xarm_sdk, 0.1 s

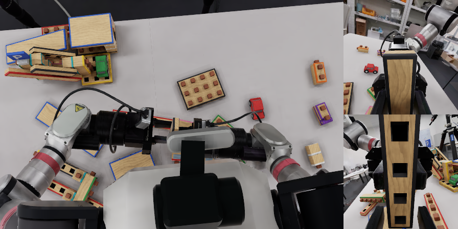R 182 3 138, 17 98 9, 95 -13 -29, 42. L 196 13 186, -16 -98 -9, -95 13 28, 31. Camera 82 21 1224, 15 -2 -99, -10 -100 0
right.set_servo_cartesian([182.0, 3.2, 137.9, -72.3, -72.3, -26.5])
right.set_gripper_position(402)
left.set_servo_cartesian([195.7, 13.5, 186.2, 107.3, -73.0, -25.9])
left.set_gripper_position(298)

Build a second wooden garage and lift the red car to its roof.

right.set_servo_cartesian([180.4, -0.3, 138.2, -72.1, -72.2, -26.7])
right.set_gripper_position(405)
left.set_servo_cartesian([196.0, 13.4, 186.1, 107.5, -73.0, -25.9])
left.set_gripper_position(0)
